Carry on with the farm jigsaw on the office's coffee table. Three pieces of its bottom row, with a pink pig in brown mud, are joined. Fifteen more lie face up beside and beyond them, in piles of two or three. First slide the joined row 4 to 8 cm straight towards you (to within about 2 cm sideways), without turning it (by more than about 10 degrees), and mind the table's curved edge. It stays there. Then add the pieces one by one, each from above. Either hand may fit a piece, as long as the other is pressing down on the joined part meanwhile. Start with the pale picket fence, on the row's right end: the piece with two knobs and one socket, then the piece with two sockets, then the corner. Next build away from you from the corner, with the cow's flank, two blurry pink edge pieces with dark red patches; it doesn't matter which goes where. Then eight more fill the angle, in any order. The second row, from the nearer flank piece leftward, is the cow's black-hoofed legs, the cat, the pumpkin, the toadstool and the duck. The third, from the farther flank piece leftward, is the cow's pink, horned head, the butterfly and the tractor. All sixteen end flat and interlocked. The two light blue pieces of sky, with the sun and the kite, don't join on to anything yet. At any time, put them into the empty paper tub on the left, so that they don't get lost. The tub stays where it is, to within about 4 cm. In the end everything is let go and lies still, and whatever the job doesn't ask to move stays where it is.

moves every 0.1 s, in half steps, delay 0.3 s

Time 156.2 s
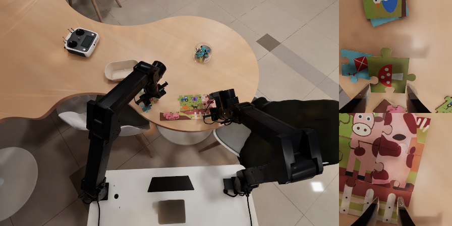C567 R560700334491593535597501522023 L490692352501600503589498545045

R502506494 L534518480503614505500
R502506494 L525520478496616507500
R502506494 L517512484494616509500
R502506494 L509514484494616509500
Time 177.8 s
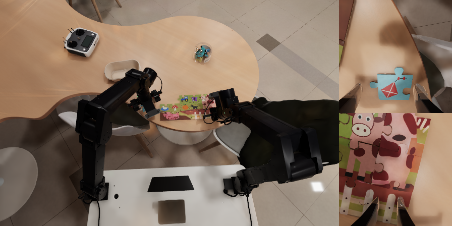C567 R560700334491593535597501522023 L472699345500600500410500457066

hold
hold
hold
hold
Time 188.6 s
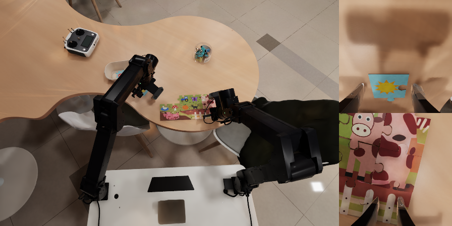C567 R560700334491593535597501522023 L465700368482598510443498418060

L505502495
L505502495
L505502495
L505502495
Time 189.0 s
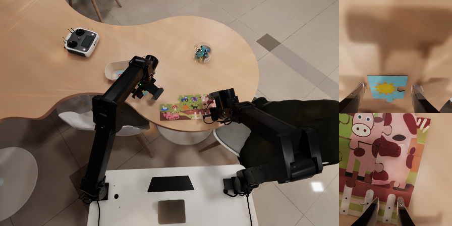C567 R560700334491593535597501522023 L466700368482598512443499418060

L505502495
L505502495
L505502495
L505502495
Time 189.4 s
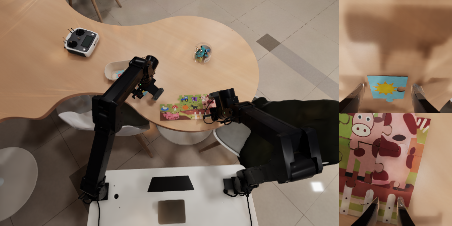C567 R560700334491593535597501522023 L466700368482598512443500418060

L505502497
L505502497
L505502497
L504502499
L504502499
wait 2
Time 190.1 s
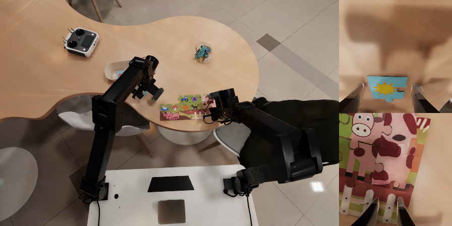C567 R560700334491593535597501522023 L466700367482598512443500418060

hold
hold
L500500500500500500479
L500500500500500500479
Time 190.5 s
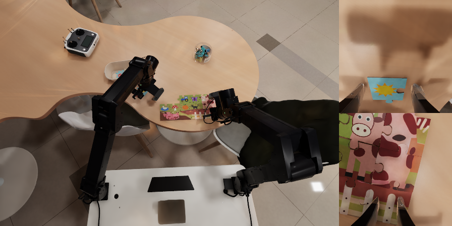C567 R560700334491593535597501522023 L466700367483598512443500418060

L498500501502500501489
L495500503501500502494
L495500503501500502494
L495500503501500502494
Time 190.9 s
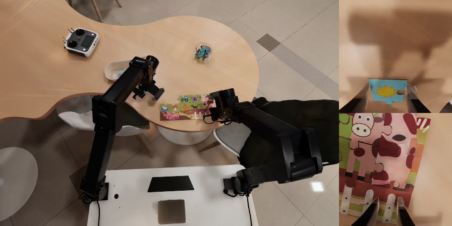C567 R560700334491593535597501522023 L467700367484598511443500418045

L495490503501500502504
L495478503
L495464503504484499500
L495452503507470498500
L495460503512438493500
L494470500515414490500
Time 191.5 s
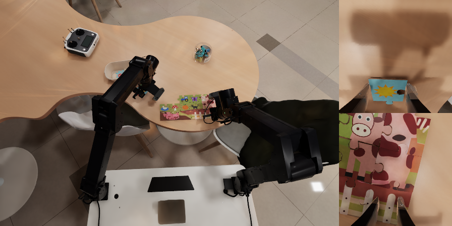C567 R560700334491593535597501522023 L467698367484598511445501416045

L482468514519400482500
L472458528525396478500
L445436558532396467500
L420420580536398458500
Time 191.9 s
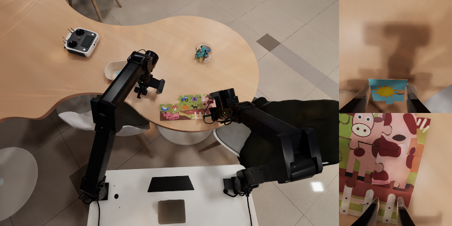C567 R560700334491593535597501522023 L467692367485598512488510401045

L405418590543400448500
L403424590547402440500
L412432588541410439500
L414440587535416439500
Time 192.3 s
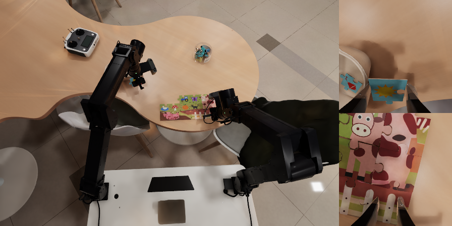C567 R560700334491593535597501522023 L454682379497597524553522418045

L436474559516440455500
L456500540505460468500
L482508520498480485500
L498500506500492494500
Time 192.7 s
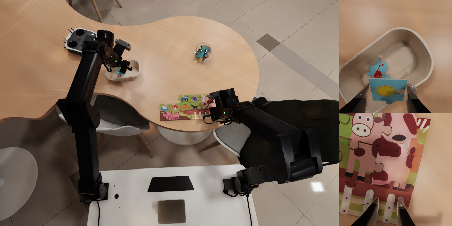C567 R560700334491593535597501522023 L437675393512589544592507462045

L499486504
L498482506
L498476508508500502500
L495476509508500502500
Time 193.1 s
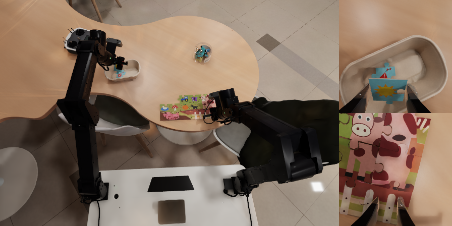C567 R560700334491593535597501522023 L436679394515590542595499469045

L494480507506500502500
L495486505
L495494503
hold
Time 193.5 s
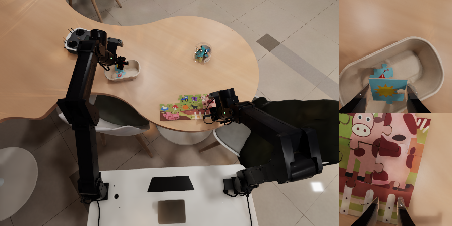C567 R560700334491593535597501522023 L437677395515589544595499469045

hold
hold
hold
hold
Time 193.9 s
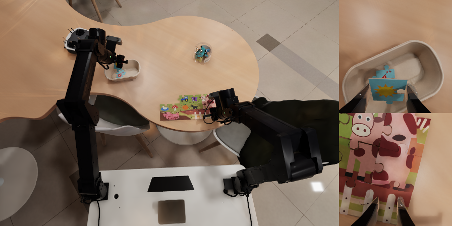C567 R560700334491593535597501522023 L436676396515588545595500469045

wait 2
L500512500
L500522500
L500536500
L501536504
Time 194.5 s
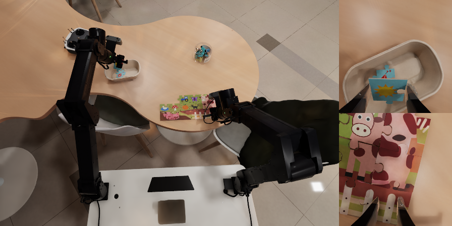C567 R560700334491593535597501522023 L436676395515588545595500469045

L502536509506500500500
L502538509506500500500
L502528507
L502516507
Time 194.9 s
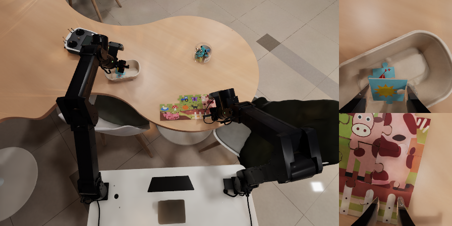C567 R560700334491593535597501522023 L436686394514589542595499469045

L502500507
L503492505
L503490505
L503490503
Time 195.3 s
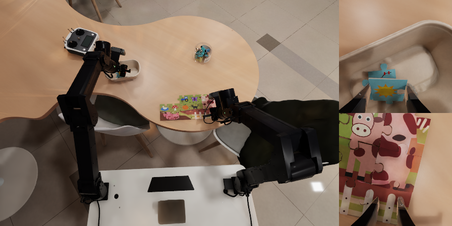C567 R560700334491593535597501522023 L436692395514589543595500469045

L501490502
L503490503
L501492502
L502496501
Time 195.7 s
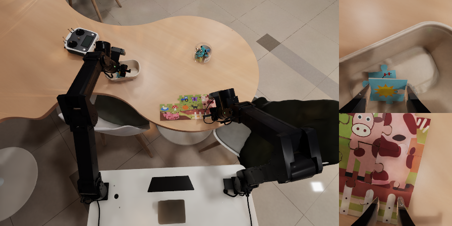C567 R560700334491593535597501522023 L436692395514589544595500469045

hold
hold
hold
L500500500500500500514
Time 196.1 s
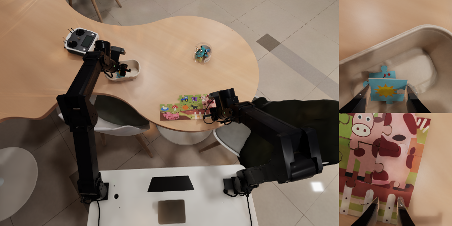C567 R560700334491593535597501522023 L436691395515588545595500469045

L500502500500500500506
hold
hold
hold
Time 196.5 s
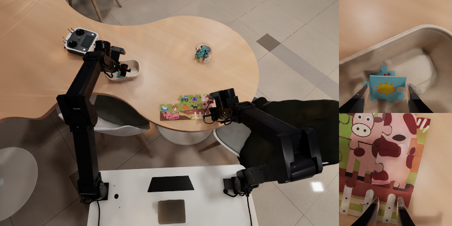C567 R560700334491593535597501522023 L436691395515588545595500469052

hold
L500484500
L500468500
L500458500
L499458496
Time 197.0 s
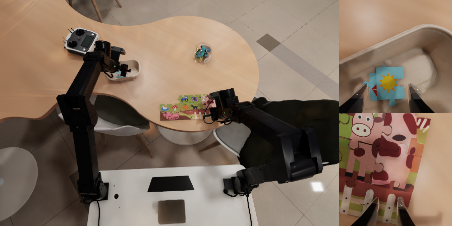C567 R560700334491593535597501522023 L436691395515588545595500469051

R499500502 L488468482
R499498504 L474476472
R499484504 L450478453
R499470504 L436476439
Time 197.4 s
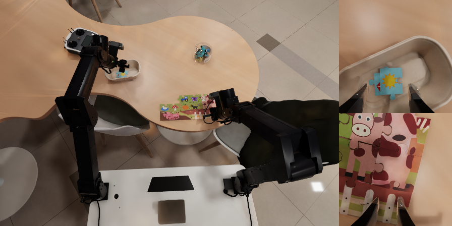C567 R560700334492594534597501522023 L435682394514588546595500469051

R509456496 L449486453
R518444495 L470498473
R533426484506500502500 L491508487
R547414473 L504506495
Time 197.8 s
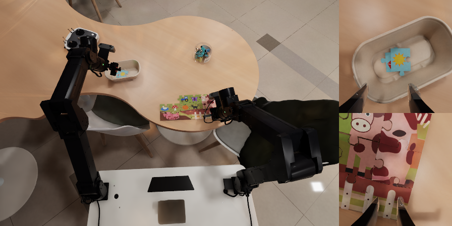C567 R561697332492595531597501522023 L425677385513588545596500471051

R548416469 L504500501
R544426466 L504500501
R530450475
R516468486506498500500
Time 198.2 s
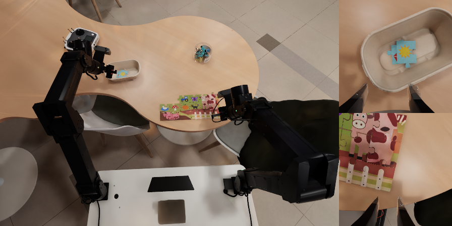C567 R570684327492594532598501520023 L424678384514588545595500470051

R504482499506498500500
R500488506506498500500
R499490510506498500500
R499490510506498500500
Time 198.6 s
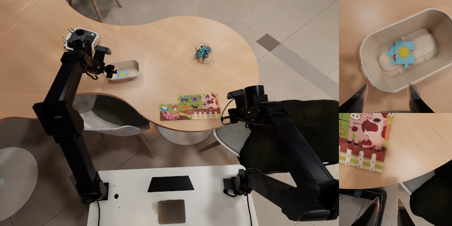C567 R574679322492595531598501521023 L424678384515588545595500469051

R499490510506498502500
R499490510506498502500
R499490510506500500500
R497490510
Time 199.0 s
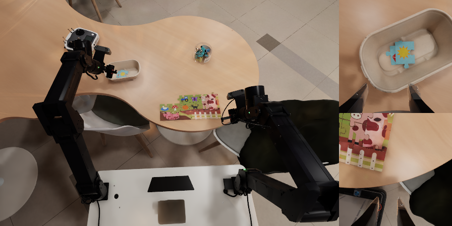C567 R574679322492595531598501522023 L424678384515588545595500469051

R500492506
R501496502
hold
hold
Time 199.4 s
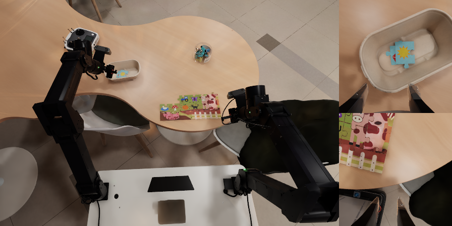C567 R574678323492594533598501522023 L424678384515588545595500469051

hold
hold
hold
hold
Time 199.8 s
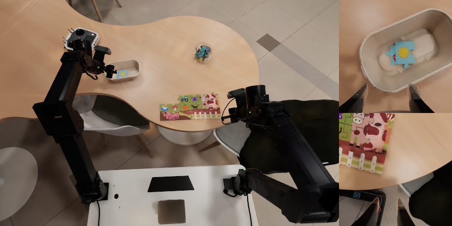C567 R574677323492594534598501522023 L424678384515588545595500469051

hold
hold
hold
hold
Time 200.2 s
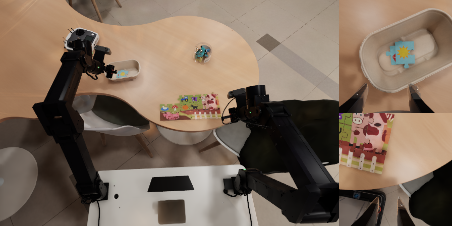C567 R574677323492594534598501521023 L424678384515588545595500469051

hold
hold
hold
hold
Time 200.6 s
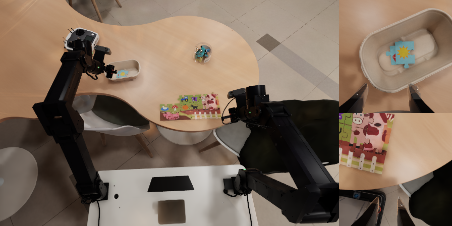C567 R574677323492594534598501521023 L424678384515588545595500469051

done
